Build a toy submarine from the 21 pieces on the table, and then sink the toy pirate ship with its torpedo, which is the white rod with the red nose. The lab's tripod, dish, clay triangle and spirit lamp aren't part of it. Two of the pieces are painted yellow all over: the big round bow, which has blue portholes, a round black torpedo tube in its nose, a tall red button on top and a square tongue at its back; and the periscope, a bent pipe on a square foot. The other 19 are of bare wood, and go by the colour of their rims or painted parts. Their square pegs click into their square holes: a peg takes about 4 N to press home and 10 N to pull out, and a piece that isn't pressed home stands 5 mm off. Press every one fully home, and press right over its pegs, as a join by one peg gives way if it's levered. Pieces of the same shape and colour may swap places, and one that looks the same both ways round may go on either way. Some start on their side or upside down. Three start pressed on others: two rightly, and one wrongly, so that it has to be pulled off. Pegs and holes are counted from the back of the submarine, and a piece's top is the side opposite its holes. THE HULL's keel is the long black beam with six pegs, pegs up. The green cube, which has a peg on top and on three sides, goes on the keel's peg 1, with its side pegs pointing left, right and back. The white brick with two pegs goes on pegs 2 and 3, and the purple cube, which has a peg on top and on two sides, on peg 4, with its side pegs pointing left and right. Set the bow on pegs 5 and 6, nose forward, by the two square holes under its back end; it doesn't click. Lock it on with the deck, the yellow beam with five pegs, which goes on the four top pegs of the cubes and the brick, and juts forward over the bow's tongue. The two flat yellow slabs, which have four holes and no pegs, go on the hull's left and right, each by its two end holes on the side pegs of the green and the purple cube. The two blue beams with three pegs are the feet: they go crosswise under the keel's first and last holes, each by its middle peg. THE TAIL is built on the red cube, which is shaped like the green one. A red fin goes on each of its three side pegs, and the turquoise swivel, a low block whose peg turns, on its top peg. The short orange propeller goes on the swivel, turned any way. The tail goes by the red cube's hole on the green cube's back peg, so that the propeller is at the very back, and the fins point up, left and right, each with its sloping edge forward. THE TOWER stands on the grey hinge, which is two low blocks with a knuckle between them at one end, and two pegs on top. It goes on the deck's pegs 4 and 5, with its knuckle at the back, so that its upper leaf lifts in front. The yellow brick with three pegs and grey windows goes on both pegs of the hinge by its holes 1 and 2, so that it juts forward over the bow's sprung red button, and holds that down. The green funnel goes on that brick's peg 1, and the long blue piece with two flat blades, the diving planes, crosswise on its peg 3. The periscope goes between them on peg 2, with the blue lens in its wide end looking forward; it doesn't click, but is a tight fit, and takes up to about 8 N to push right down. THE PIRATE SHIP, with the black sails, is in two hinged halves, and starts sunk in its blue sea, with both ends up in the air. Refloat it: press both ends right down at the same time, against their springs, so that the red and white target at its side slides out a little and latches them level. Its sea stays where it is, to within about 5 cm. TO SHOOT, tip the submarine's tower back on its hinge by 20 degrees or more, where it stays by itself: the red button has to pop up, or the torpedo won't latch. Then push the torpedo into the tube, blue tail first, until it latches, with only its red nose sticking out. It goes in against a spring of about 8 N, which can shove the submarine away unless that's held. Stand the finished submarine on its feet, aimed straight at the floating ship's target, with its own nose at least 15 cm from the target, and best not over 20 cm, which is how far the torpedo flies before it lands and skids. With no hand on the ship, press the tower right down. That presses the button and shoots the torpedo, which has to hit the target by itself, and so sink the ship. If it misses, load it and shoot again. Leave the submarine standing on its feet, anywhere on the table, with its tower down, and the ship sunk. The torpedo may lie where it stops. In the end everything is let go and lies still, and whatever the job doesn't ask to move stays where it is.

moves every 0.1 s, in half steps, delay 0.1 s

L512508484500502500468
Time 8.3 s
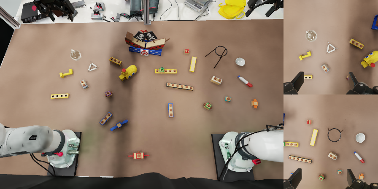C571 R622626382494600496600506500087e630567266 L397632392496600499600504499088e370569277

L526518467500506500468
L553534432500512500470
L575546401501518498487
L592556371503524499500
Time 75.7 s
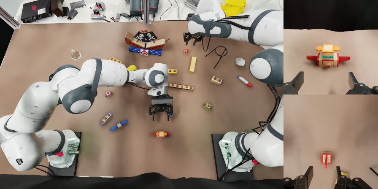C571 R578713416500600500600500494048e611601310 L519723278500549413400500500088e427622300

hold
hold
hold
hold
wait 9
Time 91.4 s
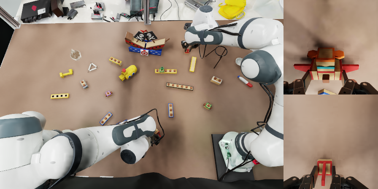C571 R578731415500600500600500494030e610608314 L509731267535587536429499571063e420586240

R499498502500500500470 L498504496
R499498502500500500486 L498504496
R500498500500500500493 L498504496
R500498500500500500493 L498504496
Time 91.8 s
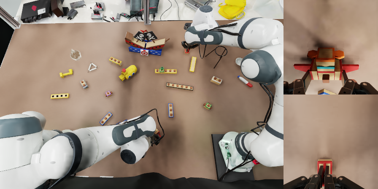C571 R578731415500600500600500494006e610608314 L509731267535587536429499571063e420586240

R500498500500500500493 L498504496
L498504496
L498504496
L498504496
L498504496
L498504496
L498504496
L498504496
L498504496
L498504496
L498504496
L498504496
L498504496
L498502496
L498500496
L498500496498500499518
L498500496498500499518
L499500497500500500518
L499500502500500500512
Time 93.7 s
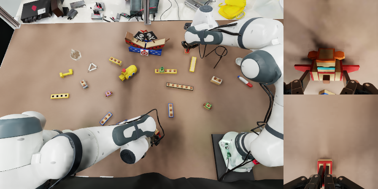C571 R578731415500600500600500494006e610608314 L509731267535587535429500571069e420586240

L501494506
L502492508
L502490508
L500492507
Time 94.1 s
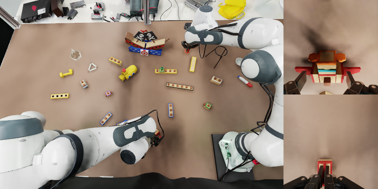C571 R578731415500600500600500494006e610608314 L509732266535587535430500571080e421587239

L498494503
L496494502
L497496501
L497496501
L497496501
R500478500 L490476494
R500454500 L484456488
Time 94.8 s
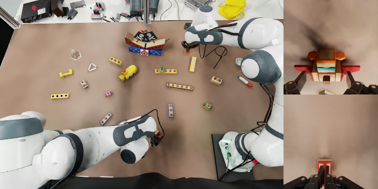C571 R578731415500600500600500494006e610608314 L510731267535587535429500571080e420586240

R486426470500502500493 L473420490497492498500
R473406438500506500493 L460390496493484500500
R451418383498510499493 L463404536478460498500
R437436339497514498493 L467428574465442495500
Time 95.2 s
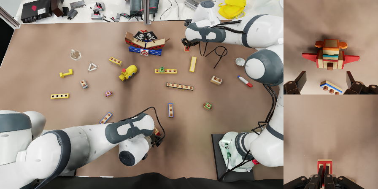C571 R575722414499600501600501492006e609602310 L511721266536586535425504567080e415581243

R430460308497518498493 L455466597457426494500
R430476301500520500493 L442498598454420494500
R433484303503522499493 L424514568454416494500
R439486306503524499493 L414518538454416494500
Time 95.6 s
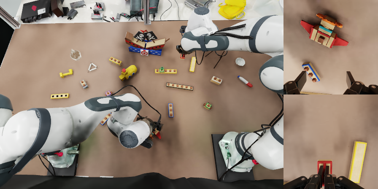C571 R562715390500600499599500484006e607588297 L506713282528591530407519532080e407575252

R440484312503526499493 L409514513457414494500
R439482316503528499493 L405508501458410495500
R439480321504528500493 L403504495461408499500
R437480324504528500493 L400502493461406501500
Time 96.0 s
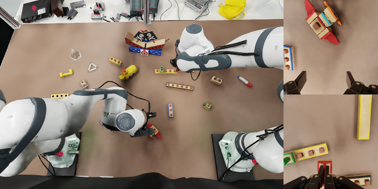C571 R550714362501600498595499470006e605579283 L496716288521595521404525484080e403573256

R437480327504528500493 L400500493465406503500
R436480329504530500493 L399498490465406506500
R437480331506530502493 L400500489467404507500
R436480333505528503493 L403500485469404508500
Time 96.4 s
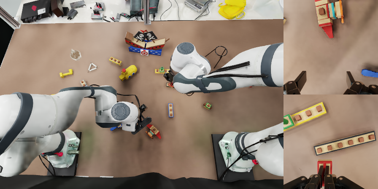C571 R538711335501600498590498455006e605573271 L483716290512598513424518437080e397571258

R435480335505528503493 L403500485472402511500
R434480337503526502493 L403500485473402513500
R432478338503526502493 L403498485476402515500
R430480339503524502493 L402498487478402517500
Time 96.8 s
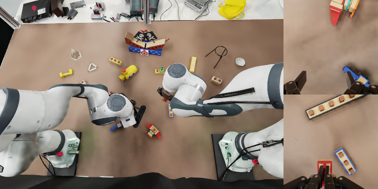C571 R526709309501600498582498443006e606570262 L471717291503600505463505407080e391569259

R431480340503524502493 L399498488479402518500
R432482343503522502493 L397498486481402519500
R438488356503518502493 L394498487482404521500
R443492371503514499493 L393496486483404523500
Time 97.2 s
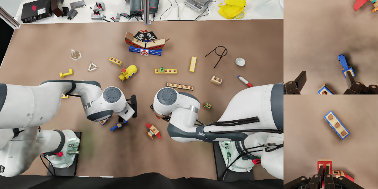C571 R515707286500600498575499434006e605569256 L459717292495600497506498400080e387567260

R452508405503510499493 L396496484486412522500
R458526433503506499493 L401496484489420521500
R471542467 L409496480491432518500
R478556490 L415494481492442516500
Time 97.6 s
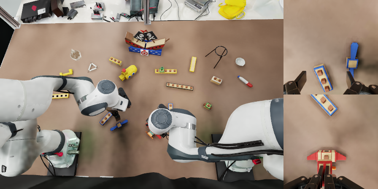C571 R509707265500600499570499429006e603569252 L443717293486598488554498416080e381566261

R478548505 L426494481494456513500
R479534508 L437494483494466510500
R479520510 L456494484496478507500
R479510510 L471494486498488503500
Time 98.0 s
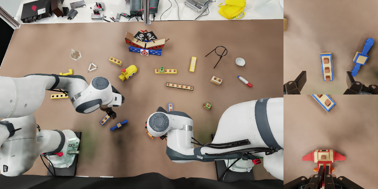C571 R508712264501600498570498429006e599571254 L435717292483597483571500429080e377566262

R482506510 L481494485499494502500
R485506509 L485494486
R487508506 L487494487
R491508504 L489494488
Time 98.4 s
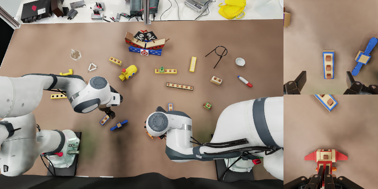C571 R507712265500600499570499429006e598571255 L432717292483597482574501433080e375565262

R494506501 L489494488
R497502498 L491496492
R499500497 L496496495
hold
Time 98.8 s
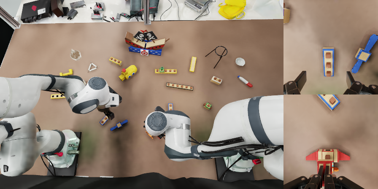C571 R506714265500600499570499429006e597572256 L431717291483597481574500433080e373565261

hold
R502496501
R503496502
R503496502
R502496501
R502496501
R502496501
R502496501
R502496501
R502496501
R502496501
R502496501
R503498499
hold
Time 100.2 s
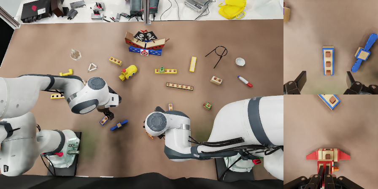C571 R506714265500600499570500429006e597572255 L431716290483597481575500433080e372565261

R504500500
R504500500
R504500500
Re501500498
R502500501e500500500
R500500500e500500500
Re500500500
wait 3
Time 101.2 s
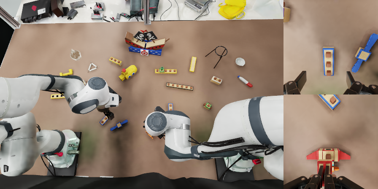C571 R505713265500600499570500429006e597572255 L431717291483597481575500433080e373565261

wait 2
R509508501
R517516504
R521520504
R520524506
R511522505
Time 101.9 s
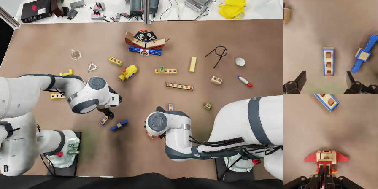C571 R508715265501600499570499429006e597572256 L431717291483597481575501433080e373565261

R503520502
R499518502
R494518501
R493518500
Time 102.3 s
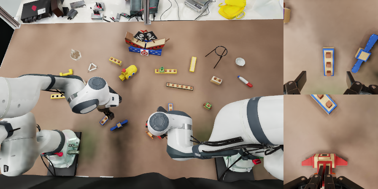C571 R509716266502600500570499429006e597572256 L431717291483597481575501433080e373565261

R493520500
R493520500
R491520499
R491520499
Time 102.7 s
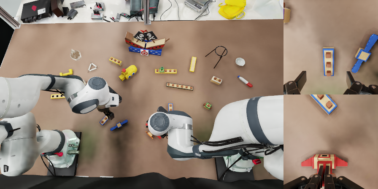C571 R510717266501600500571499429006e597572256 L431717291483597481575501433080e373565261

R489520498
R489522498
R489522498
R491522499
R491518499
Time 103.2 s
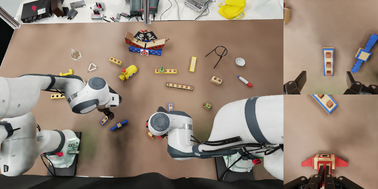C571 R510718266501600500571499429006e596573256 L431717291483597481575501433080e373565261

R491516499
R491514499
R491512499
R492512497
R492514497
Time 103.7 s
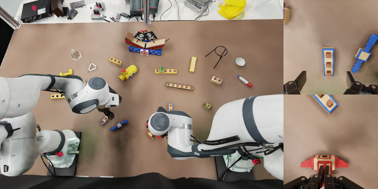C571 R510719266501600500571499429006e596573256 L431717291483597481575501433080e373565261

R494514498
R494512498
R496508500
R496506500
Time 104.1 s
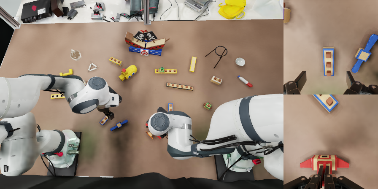C571 R509720266500600499570499429006e595574257 L431717291483597481575501433080e373565261

R496504500
R496506500
R496510500
R498512499
R498516499
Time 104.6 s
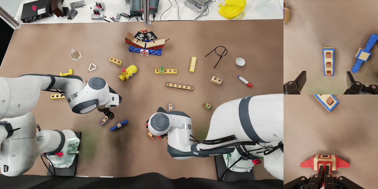C571 R509720266500600500570500429006e594574257 L431717291483597481575501433080e373565261

R499518497
R501520498
R504524498
R503524499499502497493
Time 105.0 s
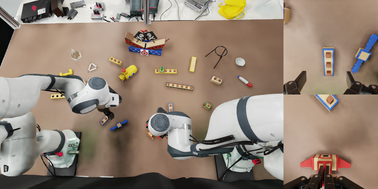C571 R509722266500600500570500429006e594574257 L431717291483597481575501433080e373565261

R506522499
R506524499
R507528497498500496493
R508534498
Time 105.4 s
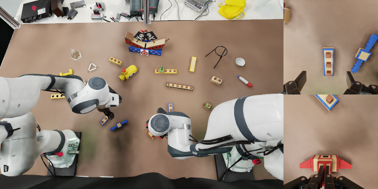C571 R509723266500600500570500429006e593575258 L431717291483597481575501433080e373565261

R509538496496500495493
R511544498494500494493
R511544498495500492493
R509542496496500491493
R509542496494500491493
R512540496491500492493
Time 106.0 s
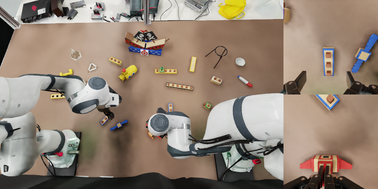C571 R509723266500600500570500429006e592575258 L431717291483597481575501433080e373565261

R513540494492500495493
R513540494491500499493
R513540494494500498493
R513540494497500498493
R513540494
R513540494496500495493
R513540494496500495493
R513540494496500495493
R513540494496500495493
R513540494496500495493
R513540494496500495493
R513540494496500495493
R513540494496500495493
R513540494494500494493
R513540494494500494493 Le502500501
R513540494494500494493 Le500500500
R513540494494500494493 Le500500500
R513540494494500494493 Le500500500
R513540494496500495493
R513540494494500494493
R513540494496500495493
R513540494496500495493
R513540494496500495493
R513540494496500495493
R513540494494500494493
R513540494494500494493
R513540494494500494493 L498512499500500500476
R513540494494500494493 L495526497500500500476
R513540494494500494493 L493538496500500500477
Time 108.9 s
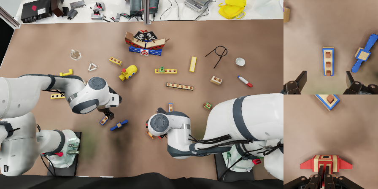C571 R509723266500600500570500429006e592575258 L431717290483597481575500433071e373565261

R513540494494500494493 L495548497500500500494
R513540494496500495493 L496554500
R513540494496500495493 L499554502
R513540494496500495493 L499554502
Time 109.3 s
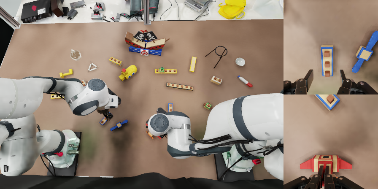C571 R509723266500600500570500429006e592575258 L429721288483596479575499434056e376566262

R513540494494500494493 L501550503
R513540494494500494493 L501548503
R513540494494500494493 L501546503
R513540494496500495493 L501542503
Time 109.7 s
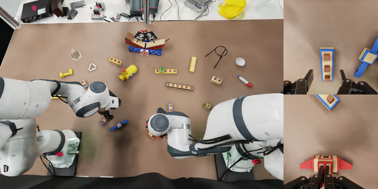C571 R509723266500600500570500429006e592575258 L429726288483596479575499434056e382567263

R513540494494500494493 L501540503
R513540494494500494493 L502532504
R513540494496500495493 L502530504
R513540494496500495493 L502528504
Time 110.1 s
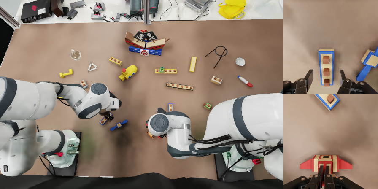C571 R509723266500600500570500429006e592575258 L428730287483596479575499434056e387568264

R513540494496500495493 L502528504
R513540494494500494493 L502528504
R513540494494500494493 L501528506
R513540494496500495493 L501524506
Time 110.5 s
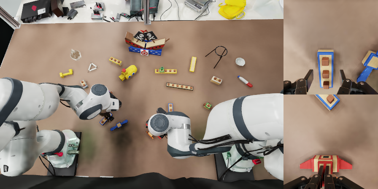C571 R509723266500600500570500429006e592575258 L428732287483596479575499434056e389569264

R513540494494500494493 L500522507
R513540494494500494493 L502518508
R513540494494500494493 L503516507
R513540494494500494493 L505514508
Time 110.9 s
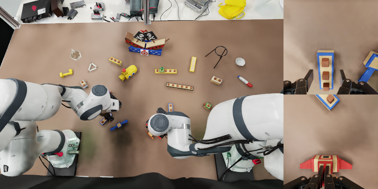C571 R509723266500600500570500429006e592575258 L428733286483596479575499434056e390569264

R513540494494500494493 L505514508506502499460
R513540494496500495493 L501512506504502500460
R513540494494500494493 L500510504502502501460
R513540494496500495493 L499506502502500501463
